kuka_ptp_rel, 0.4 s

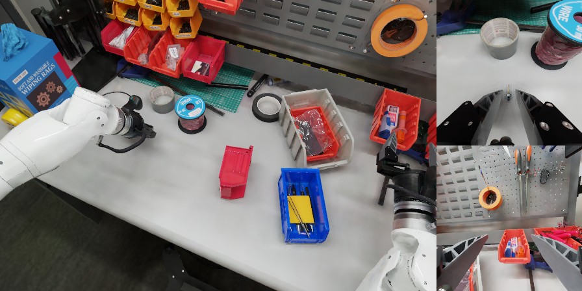R joints -70 -78 110 -101 11 33 18, 651 -348 218, 100 2 3, 3 -100 -9, 83. L joints 1 -28 4 -81 -105 53 18, 592 345 29, 49 -6 -87, -13 -99 0, 23. Camera 193 -34 772, 48 16 -86, 32 -95 0

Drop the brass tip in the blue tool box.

L: PTP_REL {A1 -2.36, A2 -1.67, A3 5.59, A4 2.16, A5 -1.72, A6 -1.54, A7 -1.01}
L: GRIP(22.3)
